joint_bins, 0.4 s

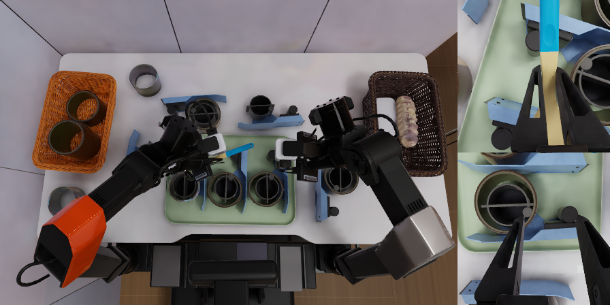R joints 26 103 -104 72 29 -58, 259 -119 183, 3 55 -83, 100 -4 0, 39. L joints -38 102 -77 27 -21 28, 279 37 123, 17 -62 -77, -95 -30 3, 11. Camera 145 4 847, 20 1 -98, 1 -100 -1

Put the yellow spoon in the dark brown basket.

133 132 120 132 128 126 99 118 141 109 138 119 146 0
